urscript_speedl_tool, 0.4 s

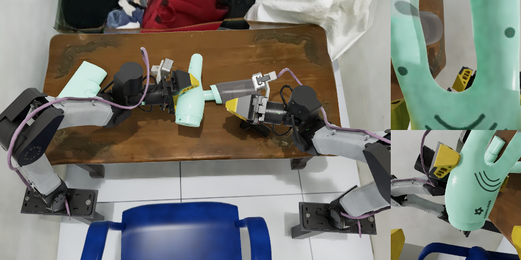R 90 818 403, -98 6 19, 12 92 36, 94. L -13 851 463, 97 19 16, 19 -98 4, 90. Camera 1015, 0 92 38, 100 0 0

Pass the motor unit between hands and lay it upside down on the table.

speedl(in_tool([-0.004, 0.000, 0.014, 0.05, 0.01, 0.01]), a=5) # right
rq_move(0) # right
speedl(in_tool([0.010, 0.002, 0.002, -0.08, 0.07, -0.07]), a=5) # left
rq_move(122) # left
